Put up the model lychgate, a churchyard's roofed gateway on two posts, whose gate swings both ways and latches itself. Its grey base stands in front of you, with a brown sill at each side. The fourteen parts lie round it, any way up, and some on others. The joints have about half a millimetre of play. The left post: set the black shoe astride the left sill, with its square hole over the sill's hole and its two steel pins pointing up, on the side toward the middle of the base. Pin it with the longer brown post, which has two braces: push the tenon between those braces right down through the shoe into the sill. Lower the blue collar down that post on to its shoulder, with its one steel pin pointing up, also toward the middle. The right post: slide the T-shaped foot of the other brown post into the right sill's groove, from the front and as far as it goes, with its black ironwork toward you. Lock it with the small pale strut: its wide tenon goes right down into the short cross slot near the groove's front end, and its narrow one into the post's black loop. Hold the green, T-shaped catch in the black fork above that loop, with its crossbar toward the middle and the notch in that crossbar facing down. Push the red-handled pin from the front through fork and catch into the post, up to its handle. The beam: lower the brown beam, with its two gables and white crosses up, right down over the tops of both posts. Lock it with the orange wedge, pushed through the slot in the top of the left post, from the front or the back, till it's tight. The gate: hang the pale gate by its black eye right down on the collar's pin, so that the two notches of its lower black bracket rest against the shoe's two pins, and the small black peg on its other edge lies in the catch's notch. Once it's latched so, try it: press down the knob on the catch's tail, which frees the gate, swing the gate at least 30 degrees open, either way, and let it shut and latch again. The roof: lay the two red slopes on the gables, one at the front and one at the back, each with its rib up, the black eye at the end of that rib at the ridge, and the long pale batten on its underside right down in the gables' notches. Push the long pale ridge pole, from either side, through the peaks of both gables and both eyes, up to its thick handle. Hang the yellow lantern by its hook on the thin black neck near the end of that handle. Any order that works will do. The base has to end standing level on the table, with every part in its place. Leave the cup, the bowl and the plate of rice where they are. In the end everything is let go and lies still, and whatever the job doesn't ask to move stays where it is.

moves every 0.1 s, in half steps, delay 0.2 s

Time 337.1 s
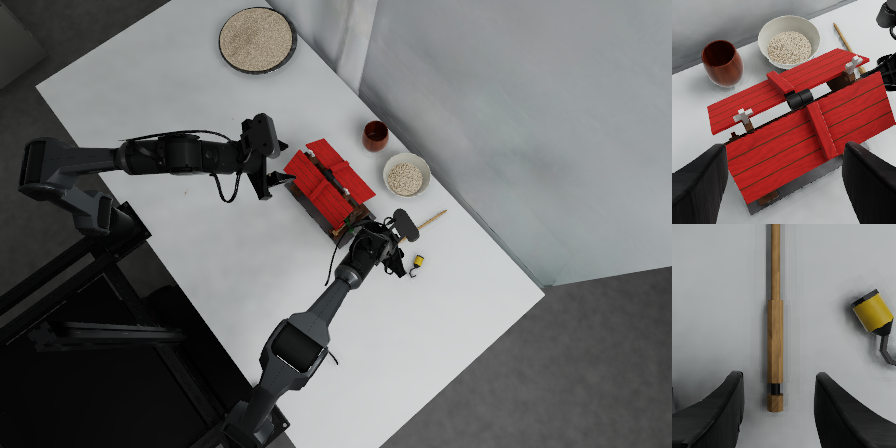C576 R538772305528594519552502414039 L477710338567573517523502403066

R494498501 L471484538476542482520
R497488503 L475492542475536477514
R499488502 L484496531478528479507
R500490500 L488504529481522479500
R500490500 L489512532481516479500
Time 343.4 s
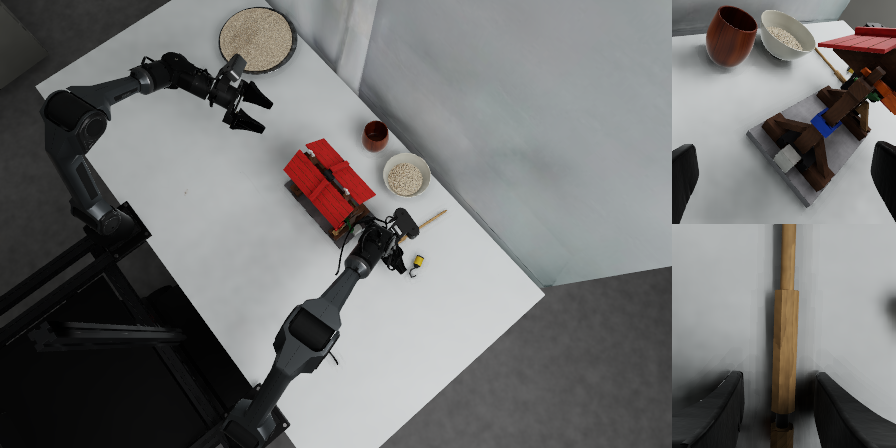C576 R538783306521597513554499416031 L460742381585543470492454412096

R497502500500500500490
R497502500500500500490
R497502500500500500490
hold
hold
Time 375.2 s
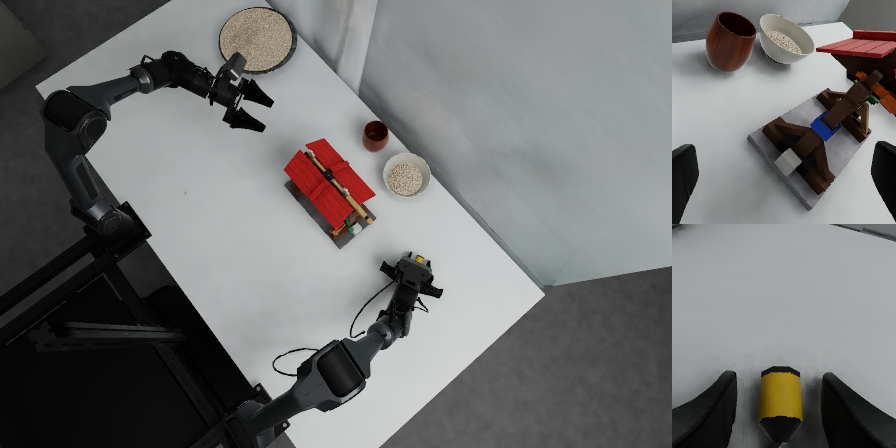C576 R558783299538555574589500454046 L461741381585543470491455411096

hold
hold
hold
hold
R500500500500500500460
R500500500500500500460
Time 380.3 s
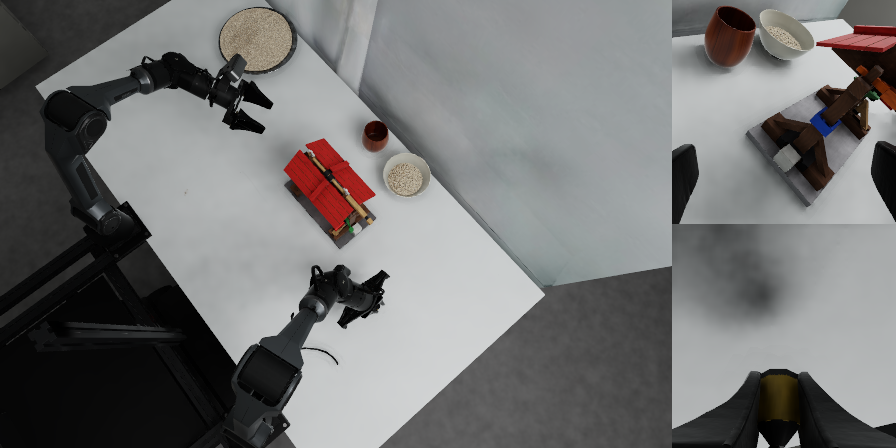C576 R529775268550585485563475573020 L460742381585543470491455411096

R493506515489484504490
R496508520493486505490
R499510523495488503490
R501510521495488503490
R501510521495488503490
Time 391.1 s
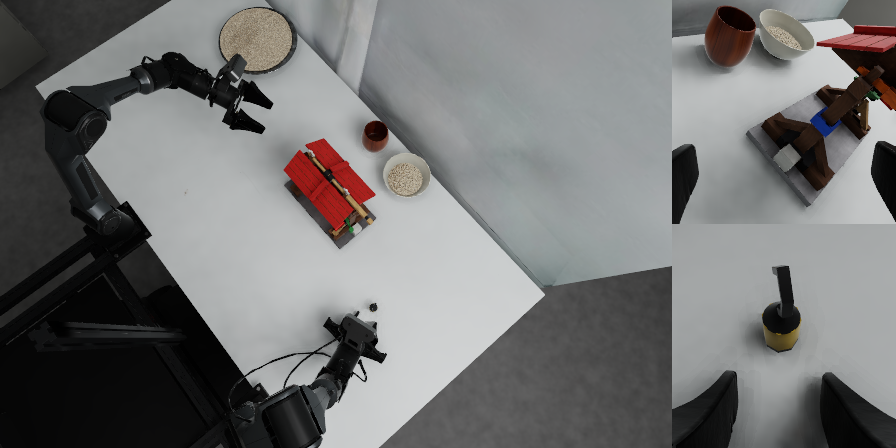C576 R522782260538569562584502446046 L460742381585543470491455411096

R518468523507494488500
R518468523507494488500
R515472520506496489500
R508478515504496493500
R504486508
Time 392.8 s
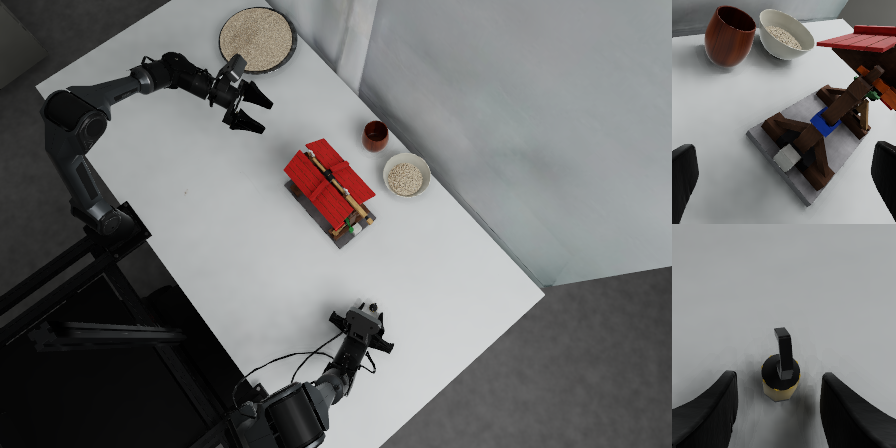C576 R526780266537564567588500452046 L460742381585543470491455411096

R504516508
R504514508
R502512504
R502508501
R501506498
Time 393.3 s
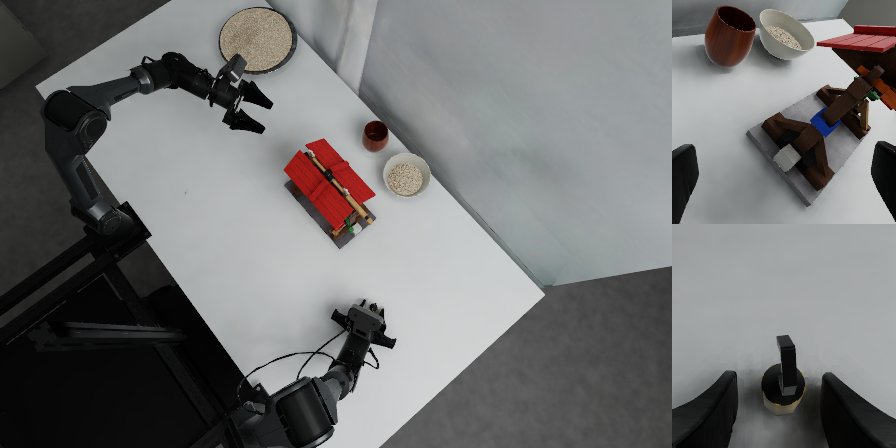C576 R527782268534564569589500455046 L460742381585543470491455411096

R501506498
R501506498
R500506500
R501504498
hold
hold
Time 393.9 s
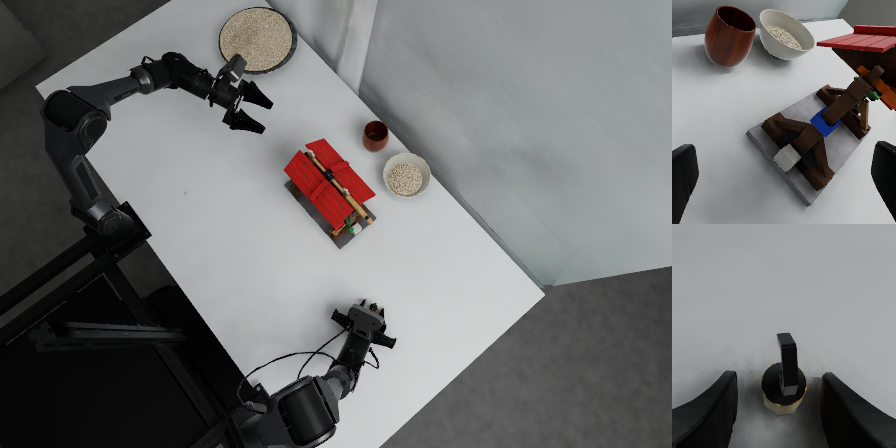C576 R527783268534564569589501455046 L460742381585543470491455411096

hold
R500500500500500500460
R500500500499500502460
R500500500499500502469
R500500500499500502481
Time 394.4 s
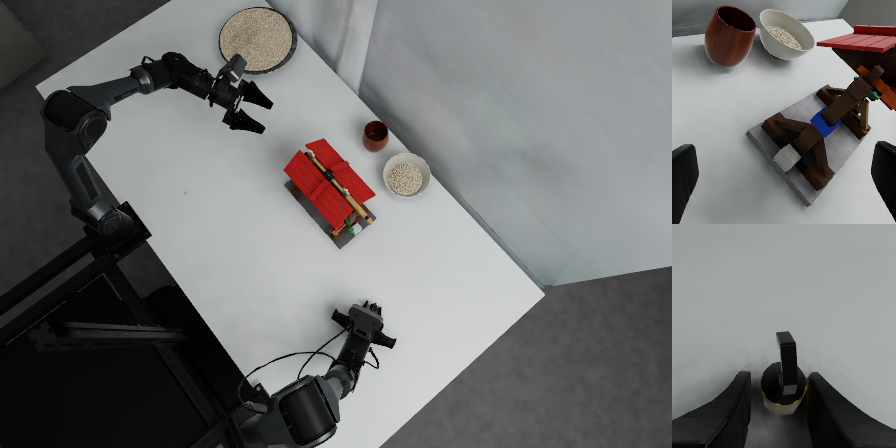C576 R527783268534564569589501455026 L460742381585543470491455411096

R498502499499500502481
R498502499499500502481
hold
hold
hold
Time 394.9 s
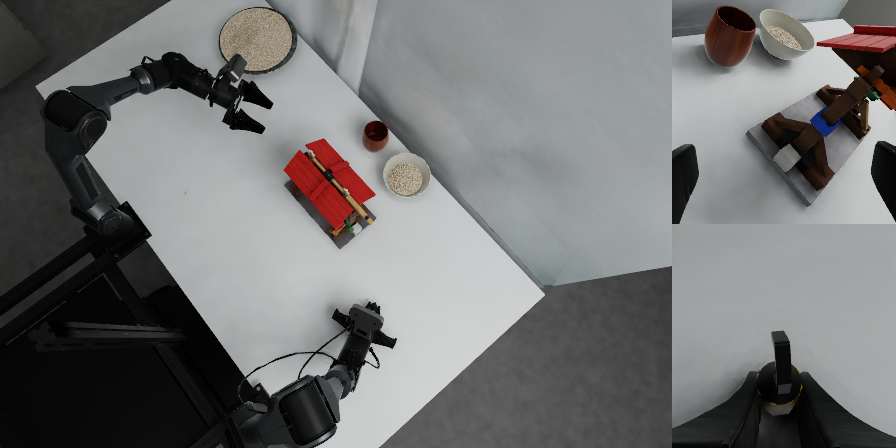C576 R527783268534564568589501455020 L460742381585543470491455411096

hold
R500490497
R500480497
R501460498
R500444500
R494434523493504502490
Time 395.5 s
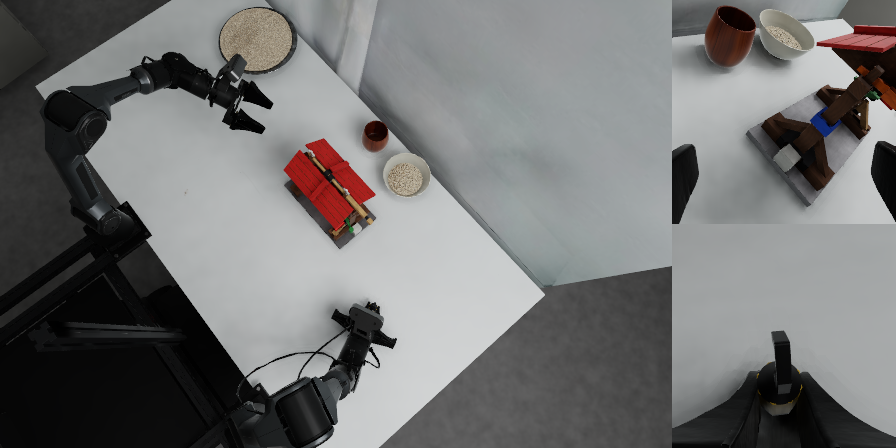C576 R527781268533565568589501455020 L460742381585543470492455411096

R486428548485508506490
R478428573479516506490
R473430582479524503490
R472430584486532498490
R471428582491536495490
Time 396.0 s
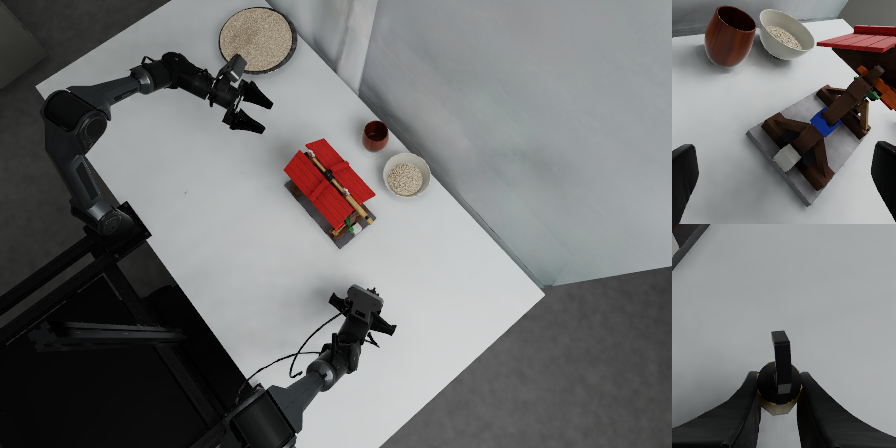C576 R525768277535571561587498451020 L460742381585543470492455411096

R470424579501538493490
R470422579508538491490
R476426576512534489490
R480432574513530490490
R491458555509522495490
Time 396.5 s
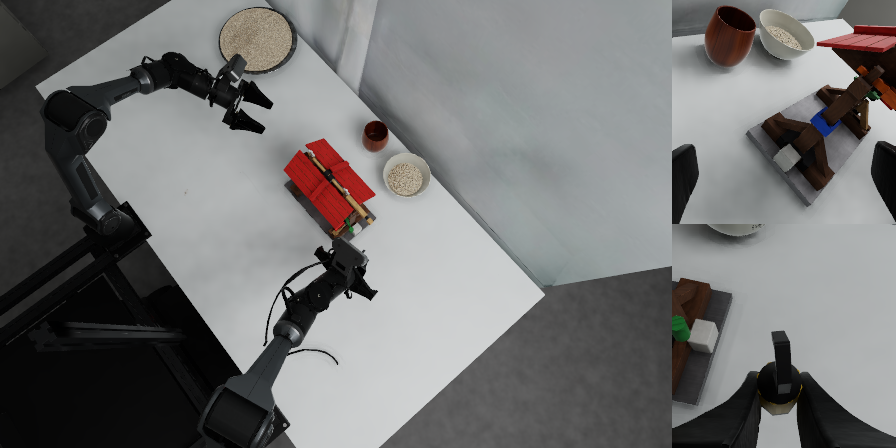C576 R518752295551570549574493433020 L460742381585543470492455411096

R501478537505516497490
R506492521501510498490
R507498514501508498490
R505496512503506500490
R503496515503506500490
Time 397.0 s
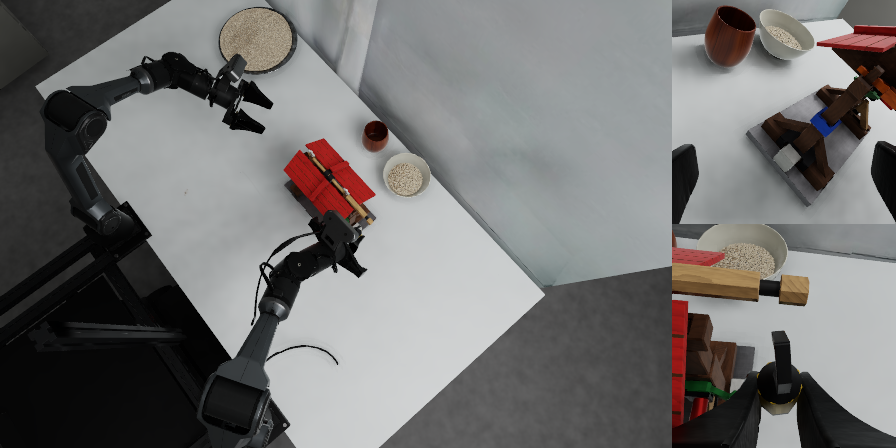C576 R516744306560565548566495425020 L460742381585543470492455411096

R504494517
R504496514
R502500507
R500504503
R497504500
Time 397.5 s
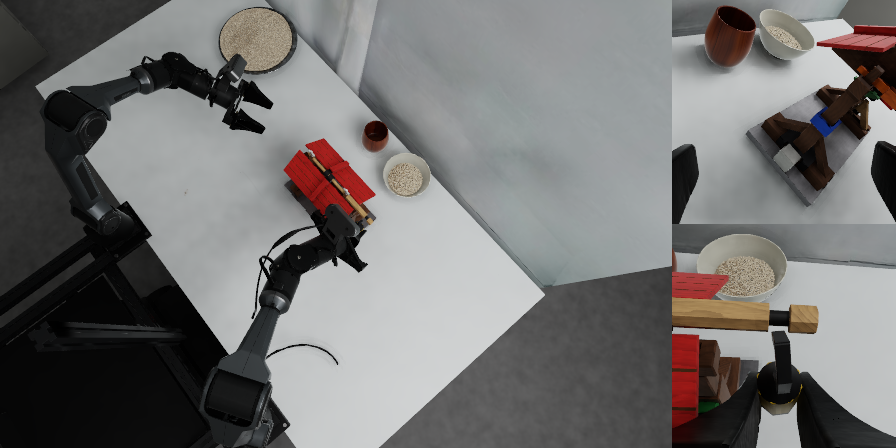C576 R517742309561563547563496423020 L460742381585543470492455411096

R497504500
R500504500
hold
hold
hold
hold
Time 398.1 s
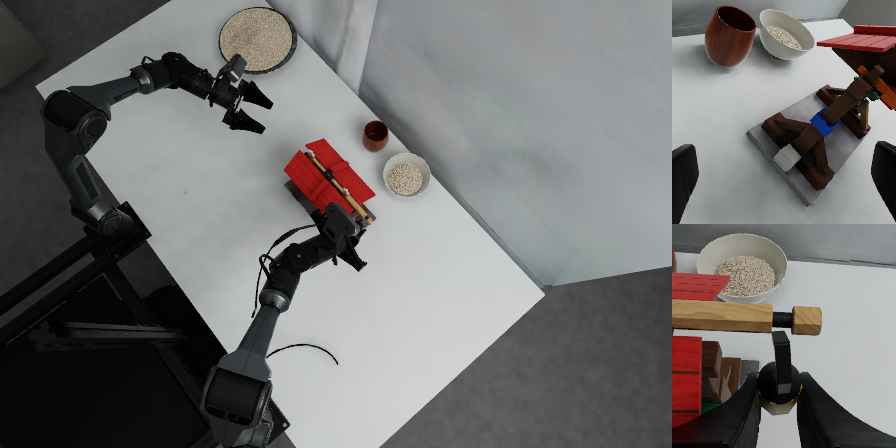C576 R517742309561564547563496423020 L460742381585543470492455411096

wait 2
R503500500501502498490
R504500501
R507500501
R509498502
R512498505
R512498507
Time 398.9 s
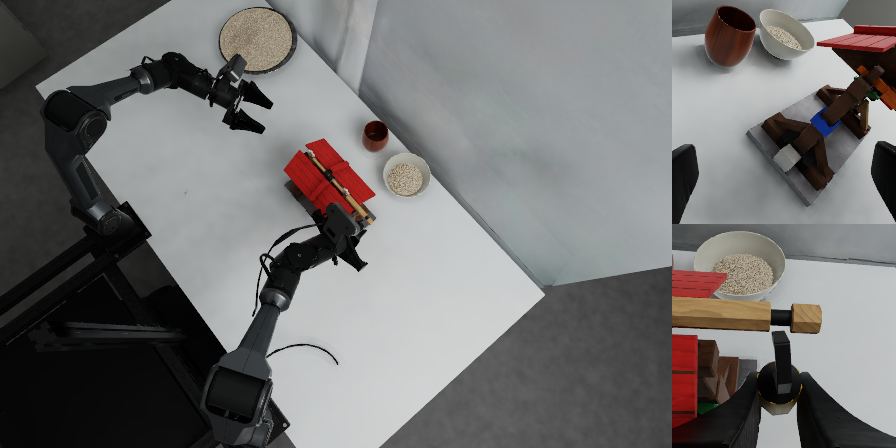C576 R517743309562564546563495422020 L460742381585543470492455411096

R514498509
R515498510
R515498510
R515500507
R515500507
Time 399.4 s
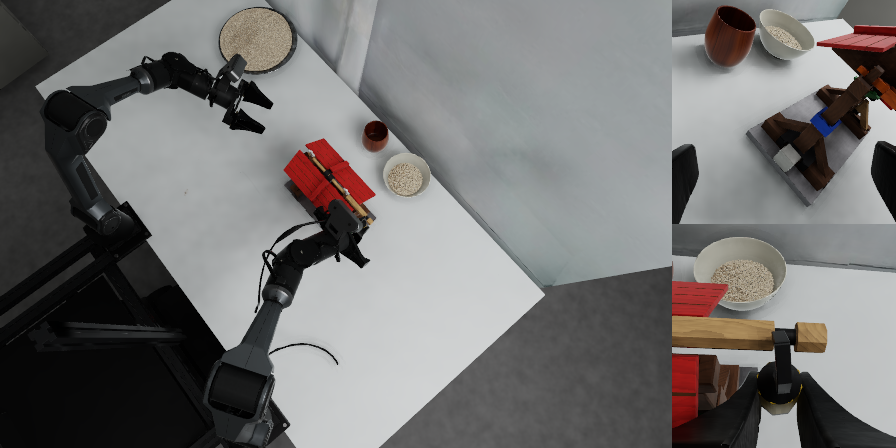C576 R519742311562563546563495422020 L460742381585543470492455411096

R515500507
R511500506
R506498502
hold
hold
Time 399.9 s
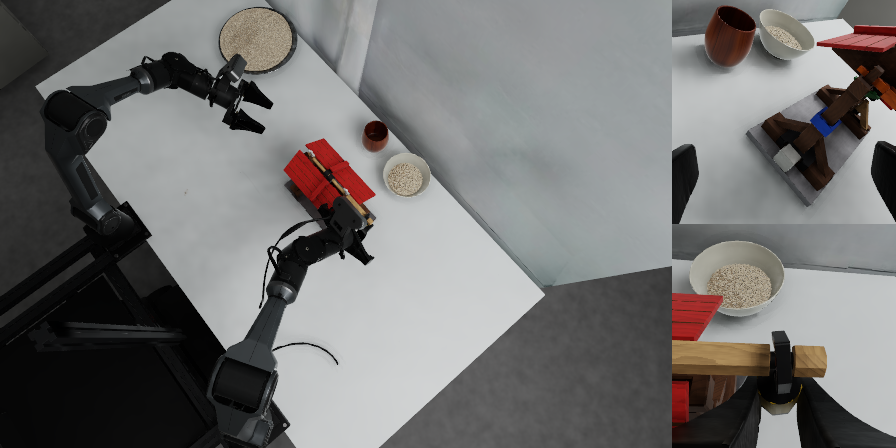C576 R521743313562563546563495422020 L460742381585543470492455411096

R503498500
R503498500
hold
hold
hold
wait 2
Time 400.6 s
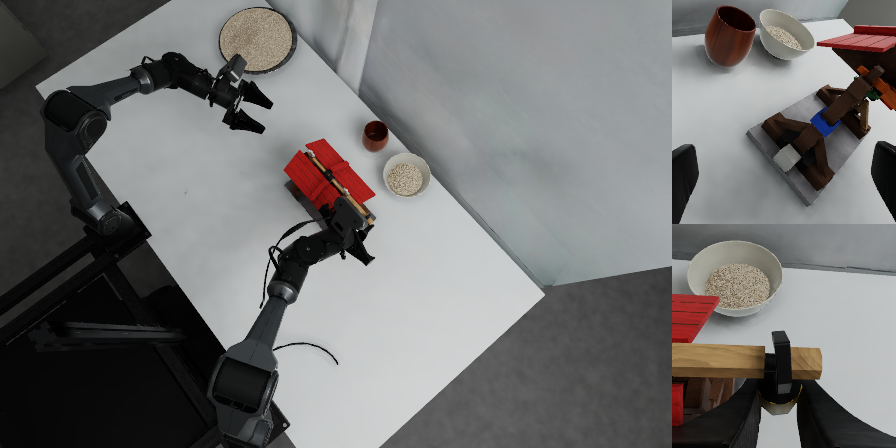C576 R522743312562564546562495422020 L460742381585543470492455411096

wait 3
R500502500
R500506500
R500510500
R501512498
R501516498
R501522496
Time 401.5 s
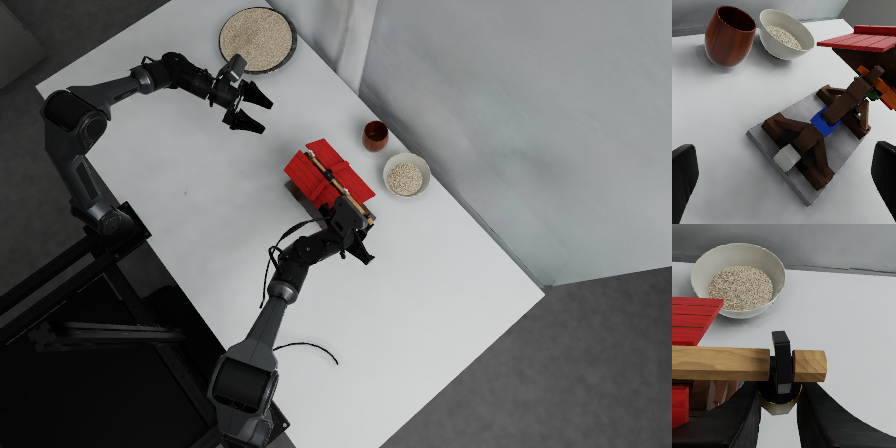C576 R521742313562563547563496422020 L460742381585543470492455411096

R501520496
R501518496
R501514496
R501512496
R499512494
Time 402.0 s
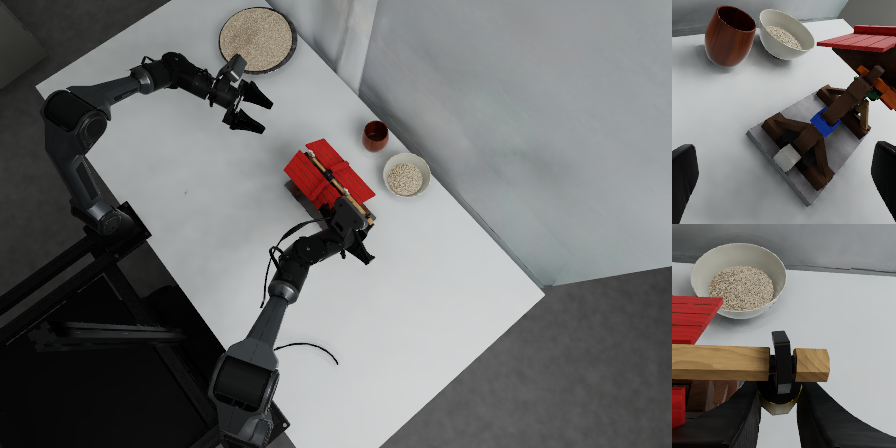C576 R522743313562563547563496422020 L460742381585543470492455411096

R499512494
R500510497
R501508498
R500504500
hold
hold
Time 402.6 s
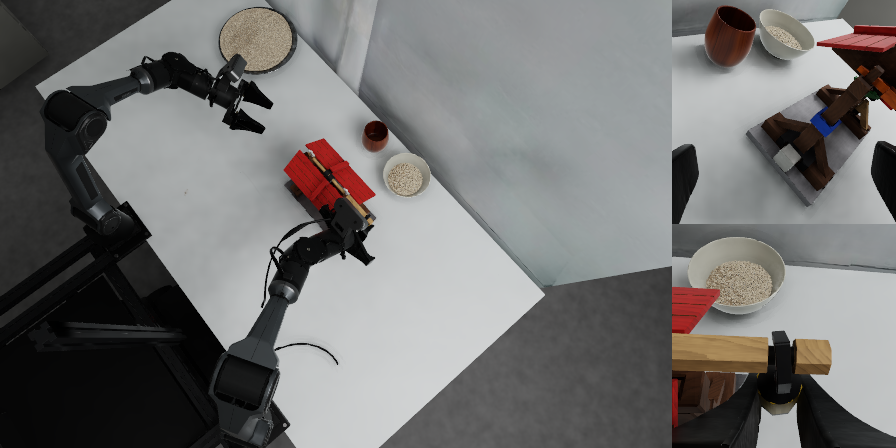C576 R522745313562563546563495422020 L460742381585543470492455411096

hold
R500500500500500500514
R498500499500500500508
R498500499500500500505
hold
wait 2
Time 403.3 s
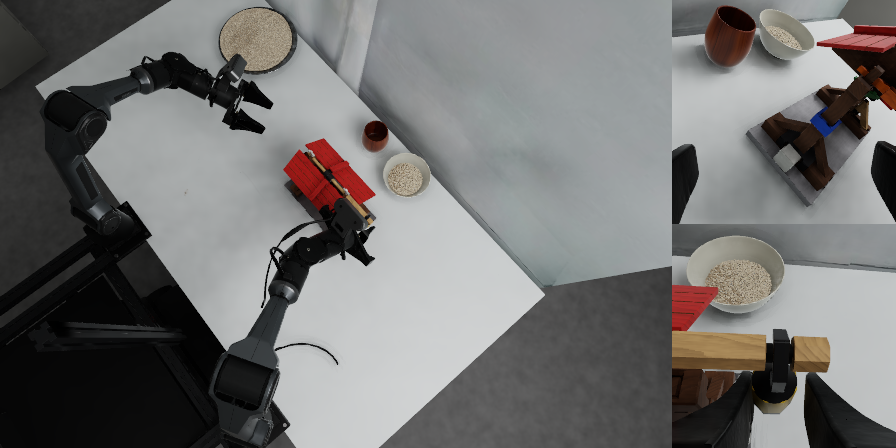C576 R522745313562563546563495422028 L460742381585543470492455411096

hold
R493494499
R485488496
R479480488
R471470481
R470466477
R469466474
R461456460
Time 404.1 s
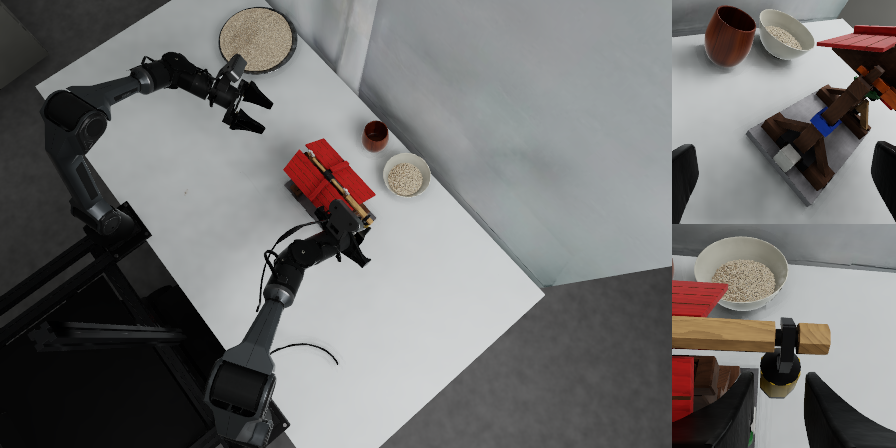C576 R518743311562563547563496423028 L460742381585543470492455411096

R453444448
R458444441497502500540
R467450439497502500540
R475456440497502500528
R476460441497500500508
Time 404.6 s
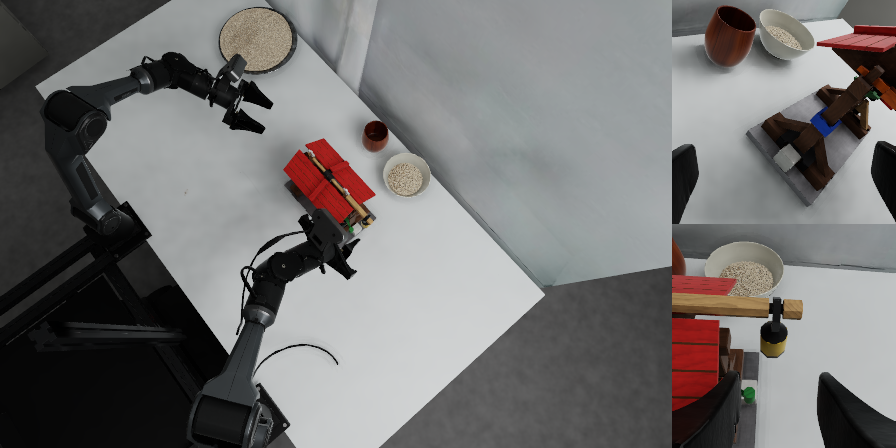C576 R511733303562563547563496422052 L460742381585543470492455411096

R484474460
R489486478
R495496491
R497500495
R497500495
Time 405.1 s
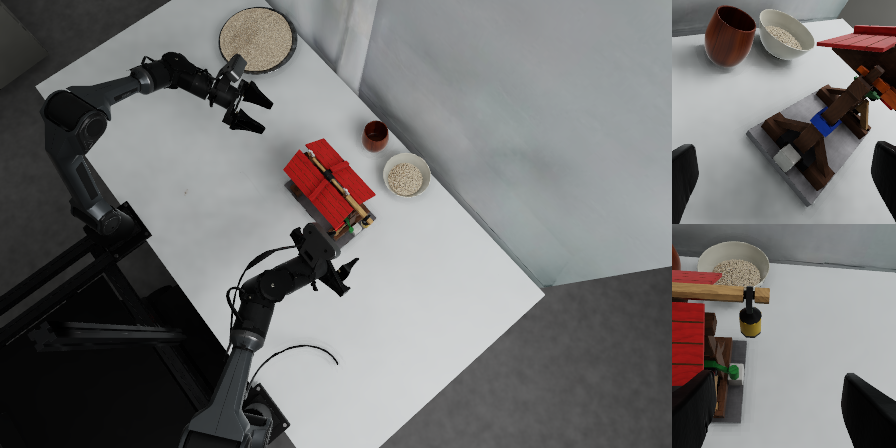C576 R508726295563563546562495422070 L460742381585543470492455411096

R497498495
R497498497
hold
hold
hold
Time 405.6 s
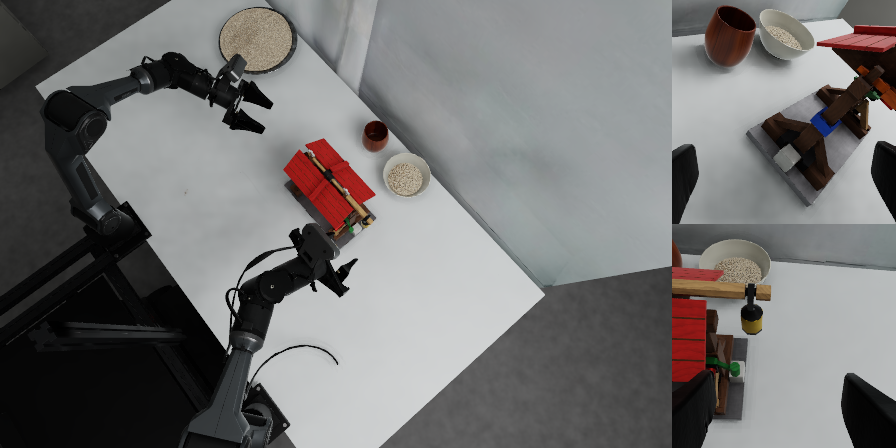C576 R507726294562563546563495422070 L460742381585543470492455411096

hold
hold
hold
hold
hold
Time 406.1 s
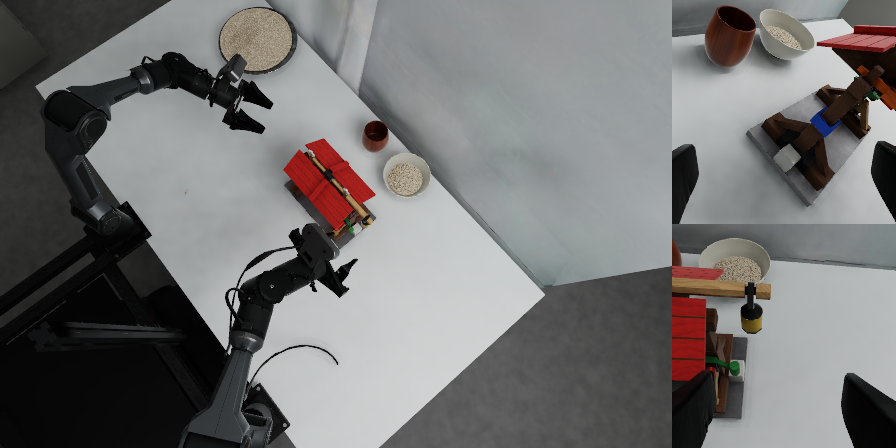C576 R507727294562563546563495422070 L460742381585543470492455411096

hold
hold
hold
hold
hold
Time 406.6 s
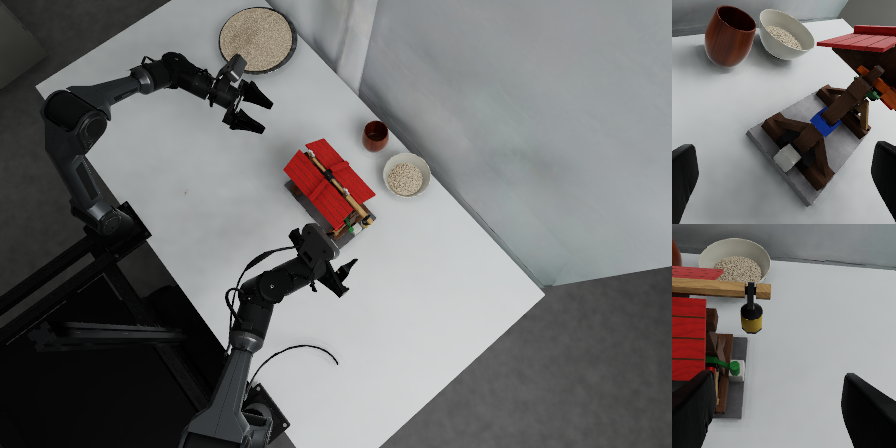C576 R507727294562563546563495422070 L460742381585543470492455411096

hold
hold
hold
hold
hold
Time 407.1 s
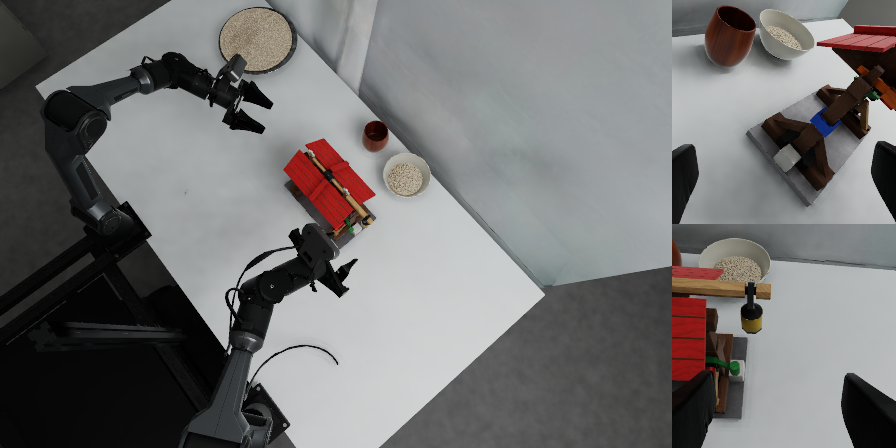C576 R507727294562563546563495422070 L460742381585543470492455411096

done
